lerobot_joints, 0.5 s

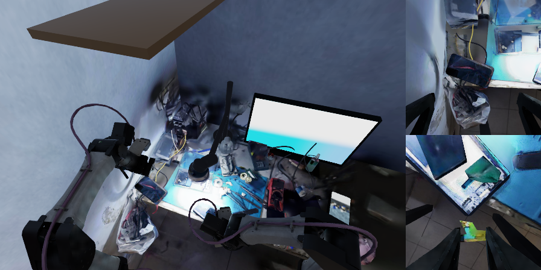R joints 67 96 49 -35 16 57, 159 -57 43, 31 2 -95, 15 -99 2, 27. L joints -4 86 83 -63 5 11, 343 275 240, 39 -11 -91, -26 -96 0, 89. Camera -95 20 879, 69 2 -72, 2 -100 -1
{"right_j1.pos": 66.7, "right_j2.pos": 96.0, "right_j3.pos": 49.3, "right_j4.pos": -34.6, "right_j5.pos": 15.8, "right_j6.pos": 56.6, "right_grip.pos": 31, "left_j1.pos": -3.6, "left_j2.pos": 85.7, "left_j3.pos": 82.6, "left_j4.pos": -63.3, "left_j5.pos": 4.6, "left_j6.pos": 10.8, "left_grip.pos": 100}

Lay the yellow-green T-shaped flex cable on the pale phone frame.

{"right_j1.pos": 66.6, "right_j2.pos": 94.9, "right_j3.pos": 50.4, "right_j4.pos": -34.8, "right_j5.pos": 16.2, "right_j6.pos": 56.4, "right_grip.pos": 27, "left_j1.pos": -3.6, "left_j2.pos": 85.7, "left_j3.pos": 82.6, "left_j4.pos": -63.3, "left_j5.pos": 4.6, "left_j6.pos": 10.8, "left_grip.pos": 100}
